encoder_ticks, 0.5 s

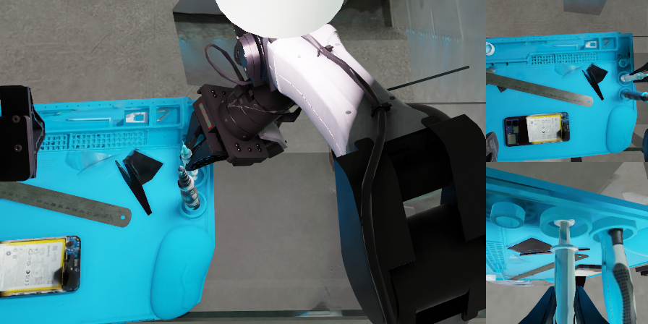R joints 19 124 93 -63 -45 86, 337 61 69, -27 65 -71, -93 -38 1, 14. L joints 12 78 99 -85 6 10, 277 221 302, 45 -1 -89, 0 -100 2, 98. Camera 101 -1 700, 34 0 -94, -1 -100 0
2262,3461,3111,1333,1534,3021,14,2190,2934,3171,1086,2120,2165,98

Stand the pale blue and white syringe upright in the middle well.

2214,3404,3093,1323,1537,3016,28,2190,2934,3171,1086,2120,2165,98
